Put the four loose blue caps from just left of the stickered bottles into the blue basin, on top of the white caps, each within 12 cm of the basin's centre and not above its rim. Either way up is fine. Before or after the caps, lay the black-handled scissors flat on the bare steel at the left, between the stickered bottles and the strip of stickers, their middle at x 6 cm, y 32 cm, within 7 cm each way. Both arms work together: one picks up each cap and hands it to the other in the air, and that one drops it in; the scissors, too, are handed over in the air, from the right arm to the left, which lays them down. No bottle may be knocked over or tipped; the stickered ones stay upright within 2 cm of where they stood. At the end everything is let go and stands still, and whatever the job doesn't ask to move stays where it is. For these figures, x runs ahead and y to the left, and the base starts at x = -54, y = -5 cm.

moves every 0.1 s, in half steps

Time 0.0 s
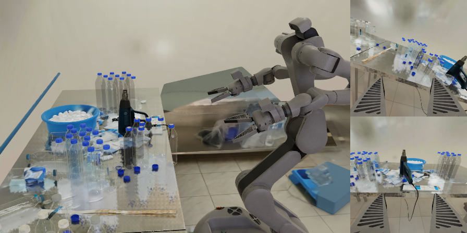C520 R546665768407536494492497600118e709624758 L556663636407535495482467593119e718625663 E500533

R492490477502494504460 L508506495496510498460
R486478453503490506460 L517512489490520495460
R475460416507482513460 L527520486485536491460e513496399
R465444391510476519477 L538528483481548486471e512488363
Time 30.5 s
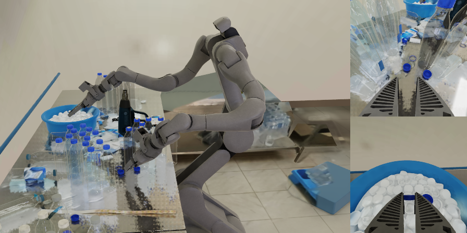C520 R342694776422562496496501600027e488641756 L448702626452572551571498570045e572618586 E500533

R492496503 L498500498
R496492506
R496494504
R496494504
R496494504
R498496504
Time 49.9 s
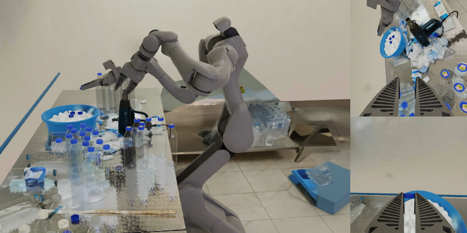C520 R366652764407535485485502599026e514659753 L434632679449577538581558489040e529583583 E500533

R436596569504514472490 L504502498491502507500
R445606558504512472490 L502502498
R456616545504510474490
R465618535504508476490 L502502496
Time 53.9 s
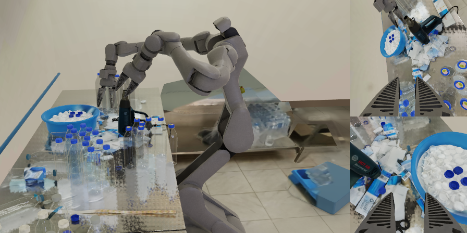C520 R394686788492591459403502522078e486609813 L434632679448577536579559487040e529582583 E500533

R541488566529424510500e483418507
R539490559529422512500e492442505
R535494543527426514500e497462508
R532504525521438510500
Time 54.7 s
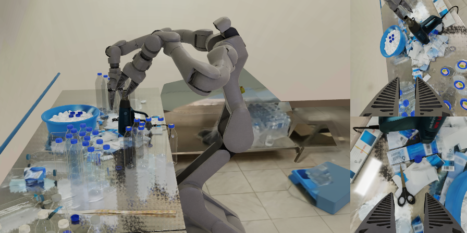C520 R410694803506599491419500442078e487598817 L434632679448577536579559487040e529582583 E500533

R525514508510468503500e509474513
R520508502508478501500e505472508
R498490494504488502500
R499494492500494502500
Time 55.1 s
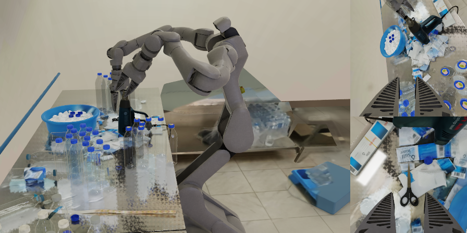C520 R413695803506600496426502433078e488595818 L434632679448577536579559487040e529582583 E500533

hold
hold
hold
hold
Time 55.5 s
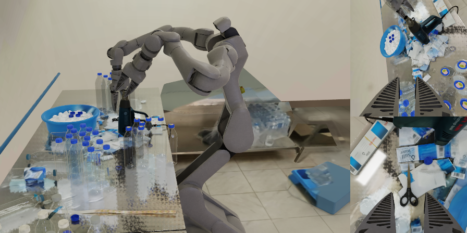C520 R413695803505600496426501432078e488595818 L434632679448577536579559487040e529582583 E500533

hold
hold
hold
hold
R500514500500500500462
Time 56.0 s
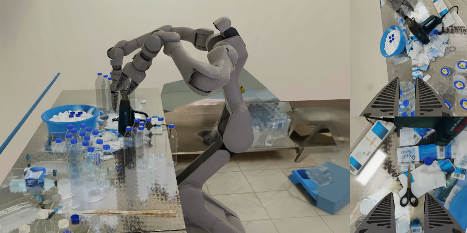C520 R414695803505600496427501432069e488595818 L434632679448577536579559487040e529582583 E500533

R500528500500500500462
R502550502500500498480
R502564504
R506556504
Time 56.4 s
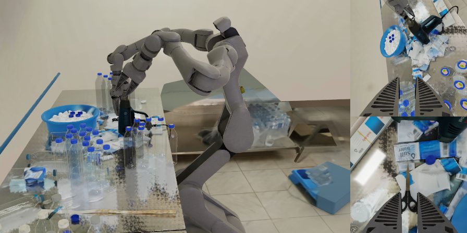C520 R413704802505600496427501431038e487598816 L434632679448577536579559487040e529582583 E500533

R506542504
R502530504
R502526504e493502493
R502524506e495498494
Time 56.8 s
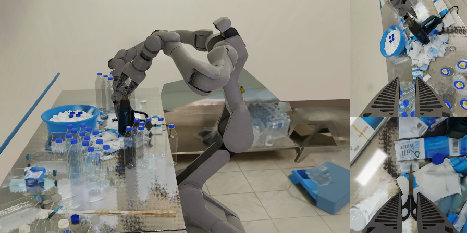C520 R415712803507600496428502431038e486601815 L434632679448577536579559487040e529582583 E500533

R492512499
R494504498500500502495
R498502502500500500495
R498502502502500500463
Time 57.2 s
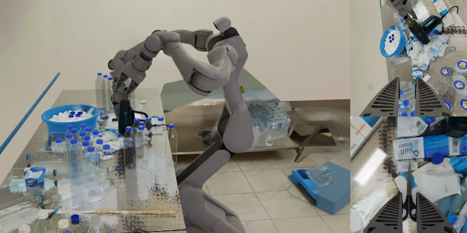C520 R414712802506600496428502431025e485600814 L434632679448577536579559487040e529582583 E500533

R498502502502502500466
R498502502500502500484
R500502504500502500484
R498490502500502500484
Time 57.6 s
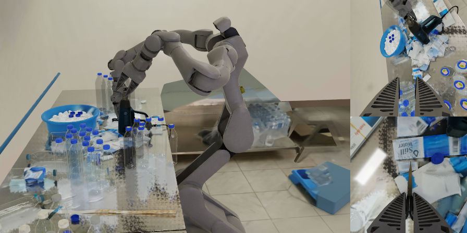C520 R414712803506600497428502431016e485600815 L434632679448577536579559487040e529582583 E500533

R498478502
R493450493498504502490
R487426485494506503500
R469406465483514509500
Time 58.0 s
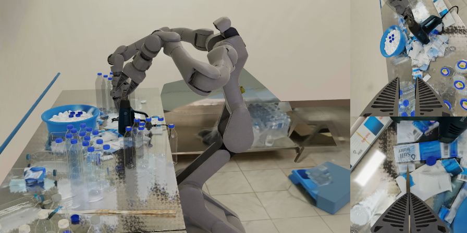C520 R413702801505600493426499433000e487596817 L434632679448577536579559487040e529582583 E500533

R452394448475520512500
R445392435471526514500
R444394425469528515500
R451398416469526513500
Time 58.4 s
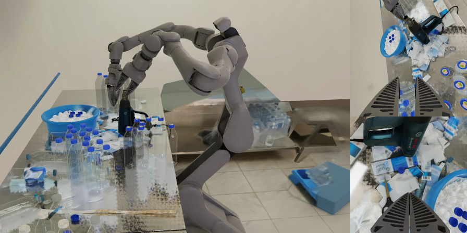C520 R404682787493596473416480449000e491591821 L434632679448577536579559487040e529582583 E500533

R455400410471526514500
R468406399471524512500
R481410392471522510500
R497420385473518508500
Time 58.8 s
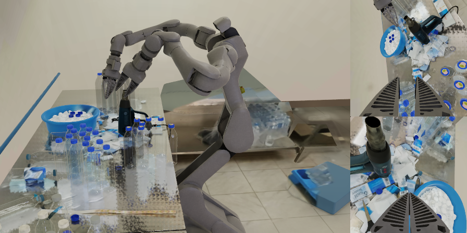C520 R399665766481588456411465469000e497587826 L434632679448577536579559487040e529582583 E500533

R508426382475516508500
R518436379477514508500
R526444378479512508500
R534458374479510508500
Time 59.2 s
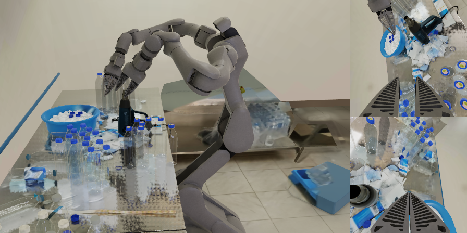C520 R403654741472579445411457484000e502587829 L434632679448577536579559487040e529582583 E500533

R539466373479510508500
R546478375479510508500
R550484376479510510500e506526502
R556496378477508510500e502534500
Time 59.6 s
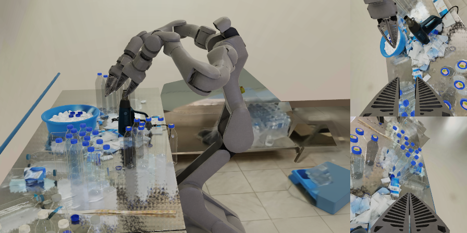C520 R410648715460566436415447498000e504589830 L434632679448577536579559487040e529582583 E500533

R568524385477508506500
R558518402479508508500
R553514416483504509500
R541516441490502503500
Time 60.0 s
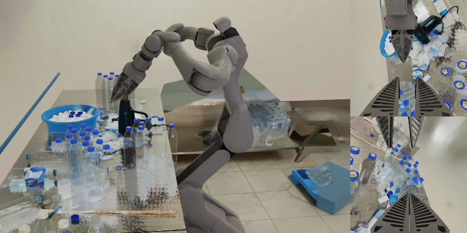C520 R419649697452553430419442511000e503594829 L434632679448577536579559487040e529582583 E500533

R531514460494502502500
R518510481
R513510493
R504506500
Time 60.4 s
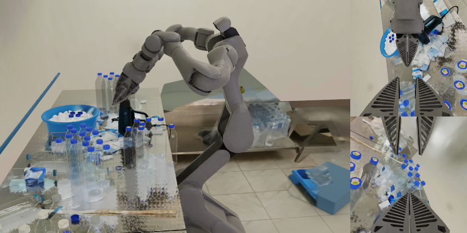C520 R422650693451551429420441513000e501595828 L434632679448577536579559487040e529582583 E500533

R504504500
R504504500
R504504500
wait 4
R489500515506496497540
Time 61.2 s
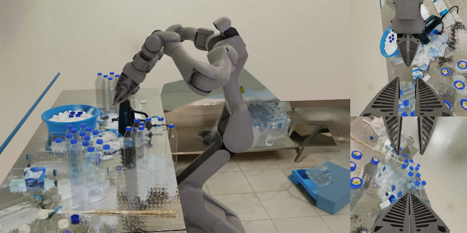C520 R423652693453552429419442511006e501594828 L434632679448577536579559487040e529582583 E500533

R477500530512494495540
R438490567524492496540
R416486593534488497536
R404484613538486497527
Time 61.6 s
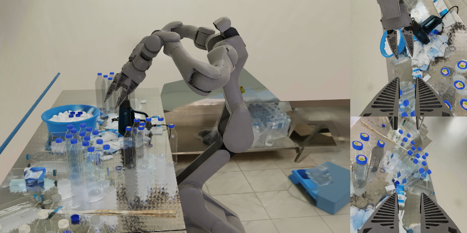C520 R415654708463569438415448492062e499589827 L434632679448577536579559487040e529582583 E500533

R410488617539482495513
R420500620536482497500
R432510623534482497500e470500477
R454530627531482494500e477514482
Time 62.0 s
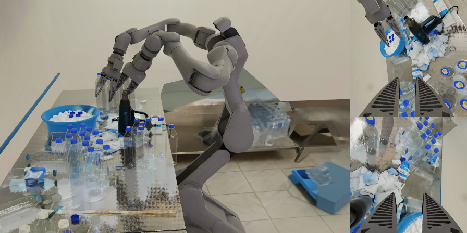C520 R402656732474585454416457468068e493586823 L434632679448577536579559487040e529582583 E500533

R471552628529484490500
R488556625527484490500
R498560624525482492500
R510564625525482492500
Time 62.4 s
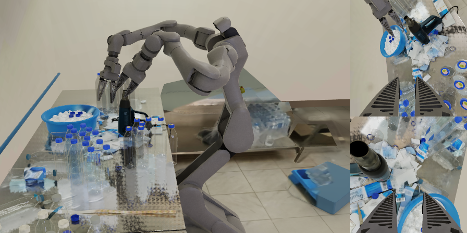C520 R401668757485594469418471451068e491588821 L434632679448577536579559487040e529582583 E500533

R516566624523484490500
R524568620521484490500
R530572623523484490500
R534570619523486488500
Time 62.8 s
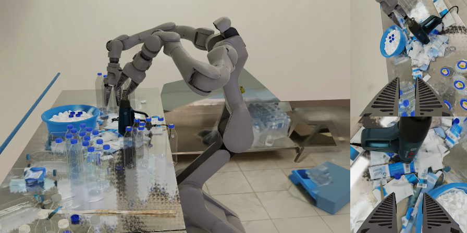C520 R406682781496598483423486438068e490592820 L434632679448577536579559487040e529582583 E500533

R537568615521486486500
R532558601517488487500
R529550587515490489500
R521534562511492493500
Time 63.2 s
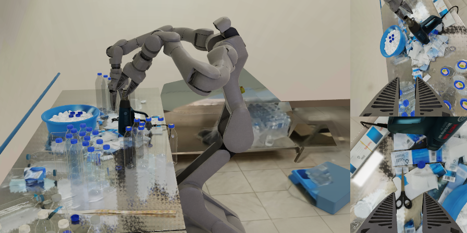C520 R412693799505600494427499432068e488595818 L434632679448577536579559487040e529582583 E500533

R515524541508494495500
R506512525
R501504512e498490500
R499498510e500488502
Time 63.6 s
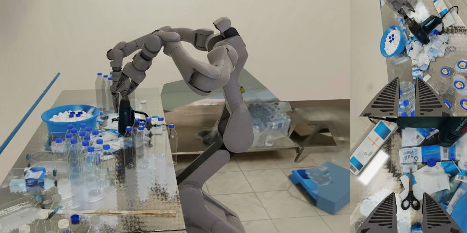C520 R415697803508600497428504430068e487596817 L434632679448577536579559487040e529582583 E500533

R488488501
R492492501
R494494502
R494494502
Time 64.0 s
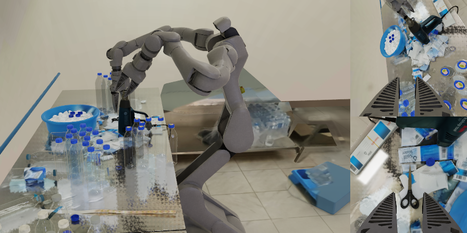C520 R414696803507600497428503430068e487595817 L434632679448577536579559487040e529582583 E500533

R496496502
R496498500
hold
hold
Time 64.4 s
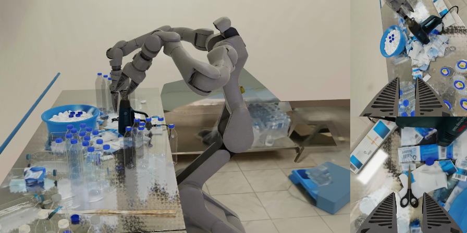C520 R414696803507600497428503430068e487595817 L434632679448577536579559487040e529582583 E500533

hold
hold
R500520500500500502469
R498542500500500502469
R504560502500500498486
